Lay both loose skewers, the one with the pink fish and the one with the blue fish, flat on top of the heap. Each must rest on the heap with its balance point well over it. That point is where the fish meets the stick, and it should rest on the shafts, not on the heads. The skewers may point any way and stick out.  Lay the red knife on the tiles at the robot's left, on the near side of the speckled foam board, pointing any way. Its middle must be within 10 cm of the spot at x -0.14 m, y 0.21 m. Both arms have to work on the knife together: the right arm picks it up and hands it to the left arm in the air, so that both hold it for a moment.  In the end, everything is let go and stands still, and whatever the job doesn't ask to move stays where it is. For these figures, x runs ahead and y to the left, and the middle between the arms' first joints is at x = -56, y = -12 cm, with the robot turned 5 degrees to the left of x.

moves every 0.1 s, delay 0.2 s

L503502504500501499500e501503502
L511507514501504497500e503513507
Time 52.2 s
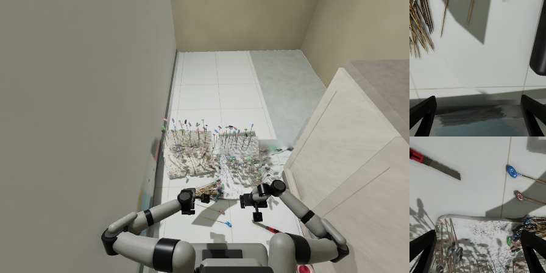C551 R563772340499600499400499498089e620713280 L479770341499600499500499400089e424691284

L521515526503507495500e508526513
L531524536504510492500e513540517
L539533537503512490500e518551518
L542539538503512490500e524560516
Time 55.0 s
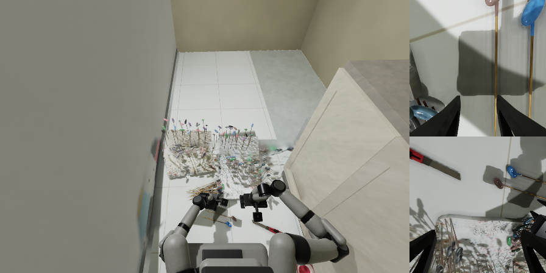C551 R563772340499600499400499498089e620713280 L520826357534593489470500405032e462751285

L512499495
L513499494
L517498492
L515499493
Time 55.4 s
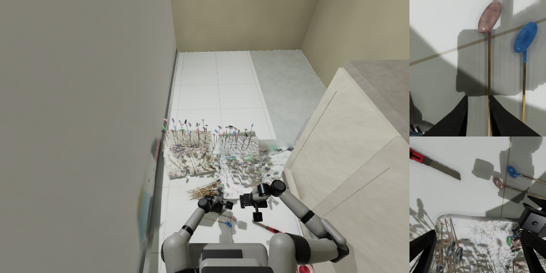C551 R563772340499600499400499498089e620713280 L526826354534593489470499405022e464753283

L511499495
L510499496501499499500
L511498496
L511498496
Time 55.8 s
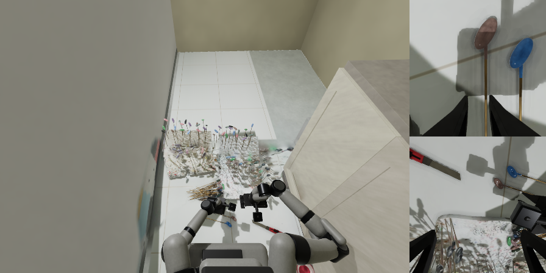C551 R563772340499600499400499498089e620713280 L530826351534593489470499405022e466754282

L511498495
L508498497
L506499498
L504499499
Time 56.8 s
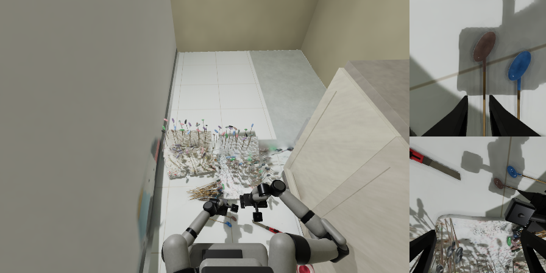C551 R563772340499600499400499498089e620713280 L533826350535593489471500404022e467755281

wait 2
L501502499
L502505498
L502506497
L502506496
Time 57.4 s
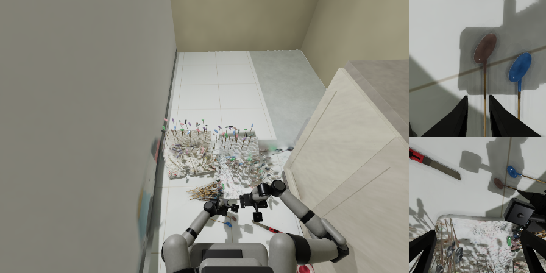C551 R563772340499600499400499498089e620713280 L534826350535593490471501404022e467755281

L502508495
L502508495
L502508495
L502508496
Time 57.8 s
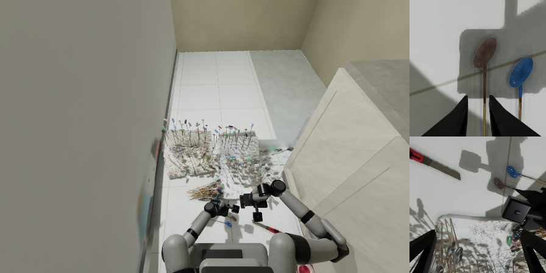C551 R563772340499600499400499498089e620713280 L535827349535593491471501404022e468755281

L502508495
L502508495
L502508496
L502508497
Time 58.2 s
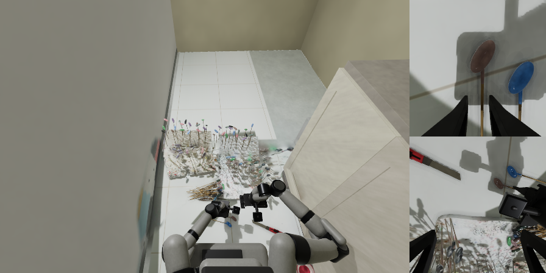C551 R563772340499600499400499498089e620713280 L536829348535593491472501404022e469755280

L502507498
L502506498
L501505498
L501505498
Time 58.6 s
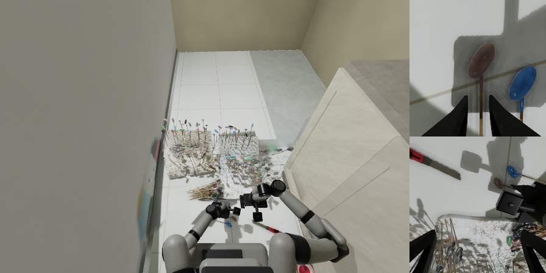C551 R563772340499600499400499498089e620713280 L537832347535593491471501404022e470756280

L501505498
L500505498
L499504499
L499504499
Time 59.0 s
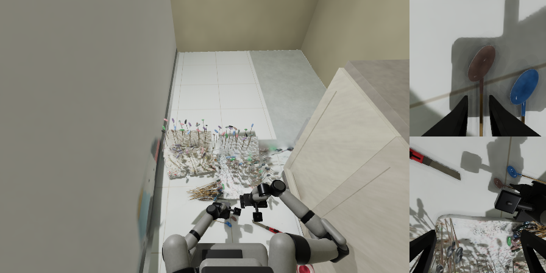C551 R563772340499600499400499498089e620713280 L538833347535593491471501404022e471756281

L499504499
L499504500
L499504500
L498504499
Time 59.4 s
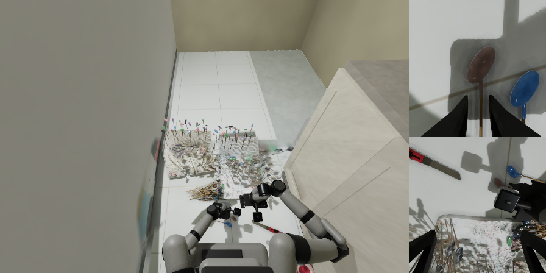C551 R563772340499600499400499498089e620713280 L538833347535593490471501404022e471756281

L500500500
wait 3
L500500500500500500478
L500499500500500500478
L499499500500500500492
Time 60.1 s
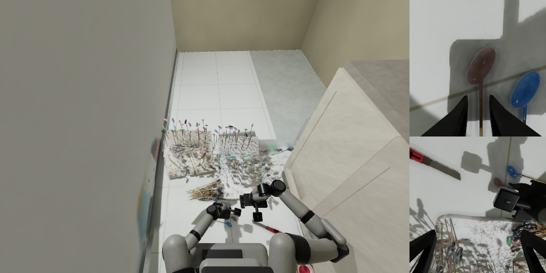C551 R563772340499600499400499498089e620713280 L538833347535593490471501404016e471756281

hold
hold
hold
L500490500
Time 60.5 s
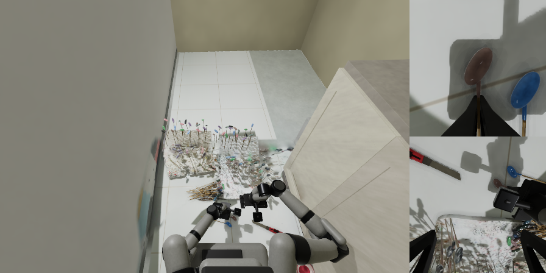C551 R563772340499600499400499498089e620713280 L538833347535593490471501404002e471756281

L500480500
L494472504500498500498
L486471506499496500498
L476483512499491500498
L470494518499486500498
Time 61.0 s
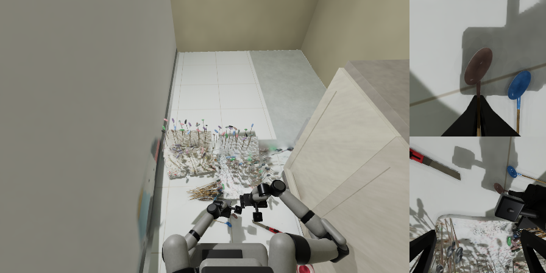C551 R563772340499600499400499498089e620713280 L538825348536593492473502404002e469756280

L471500517499487501498
L475501515499489500498
L475502516499487499498
L473502518500486499498
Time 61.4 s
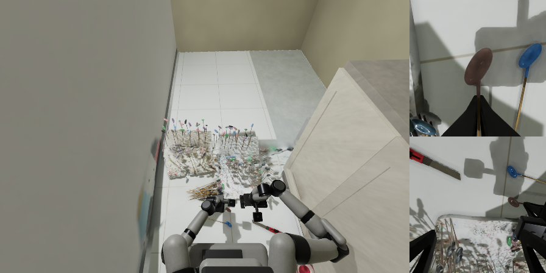C551 R563772340499600499400499498089e620713280 L528821355536593497488501401002e465755279

L473502518500487499498
L473503517499487499498
L473502518499487500498
L473503517499487500498
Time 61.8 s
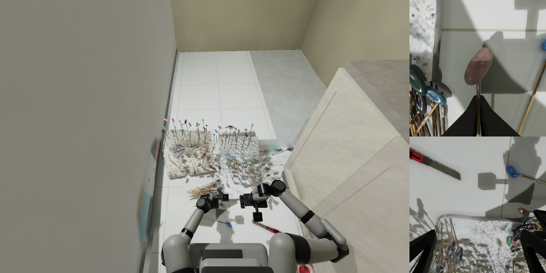C551 R563772340499600499400499498089e620713280 L518821362537593504505502400002e465756279

L476502518500487499498
L476501518500487499498
L487502510499493499498
L490501509500494498498
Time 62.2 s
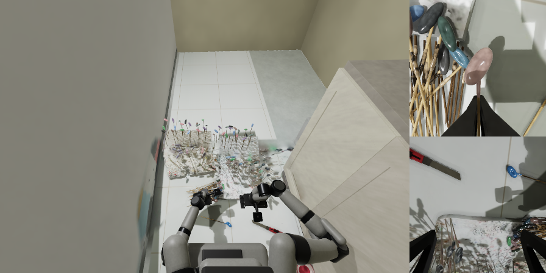C551 R563772340499600499400499498089e620713280 L506823369535593510523502403002e465756279

L490499511500493498498
L487499511500493499498
L490500508500495499498
L493499507500496499498
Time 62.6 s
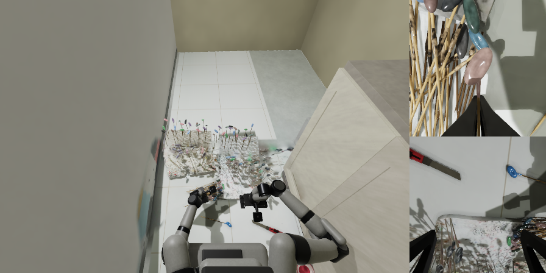C551 R563772340499600499400499498089e620713280 L501823372534593512531501405002e465756280

L493499507500496499498
L494499507500496499498
L493499507500496499498
L493499507500496499498
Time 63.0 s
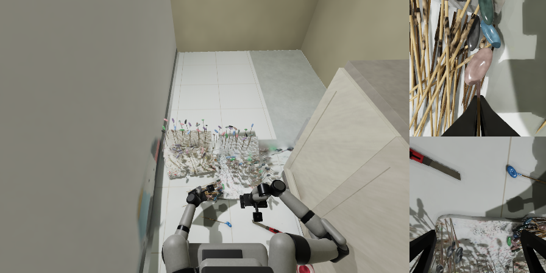C551 R563772340499600499400499498089e620713280 L498824374534593514536501407002e466756281

L495499506500496499498
L497499504
L500499502
L499499502
